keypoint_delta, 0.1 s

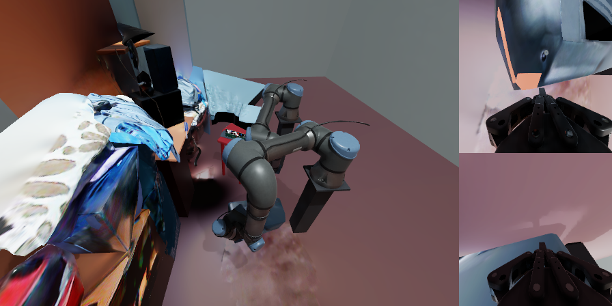R 256 1121 730, 23 75 -62, 97 -17 16, 0. L 76 1101 449, 44 88 21, 89 -45 5, 0. Camera 1183, 0 66 75, 100 0 0

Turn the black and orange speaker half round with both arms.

R499500499506499502497501501 L503503500495502502503498502
